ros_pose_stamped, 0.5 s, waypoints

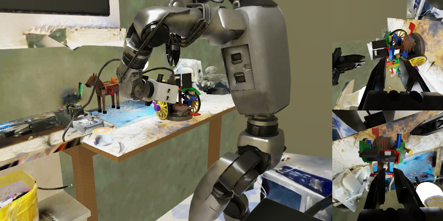R 232 51 194, -3 -1 -100, 26 96 -2, 14. L 187 131 115, 12 -97 -23, 3 24 -97, 23. Camera -363 749 302, 64 -71 -29, -74 -67 0
right_pose: {position: {x: 0.2325, y: 0.0511, z: 0.1943}, orientation: {x: -0.133, y: -0.991, z: 0.008, w: 0.014}}
right_gripper: {position: 0.0137}
left_pose: {position: {x: 0.1870, y: 0.1306, z: 0.1146}, orientation: {x: -0.026, y: 0.785, z: -0.617, w: 0.054}}
left_gripper: {position: 0.0235}

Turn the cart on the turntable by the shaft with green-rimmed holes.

right_pose: {position: {x: 0.2325, y: 0.0511, z: 0.1944}, orientation: {x: -0.133, y: -0.991, z: 0.008, w: 0.013}}
left_pose: {position: {x: 0.1864, y: 0.1390, z: 0.1164}, orientation: {x: -0.025, y: 0.786, z: -0.615, w: 0.055}}
left_gripper: {position: 0.0238}
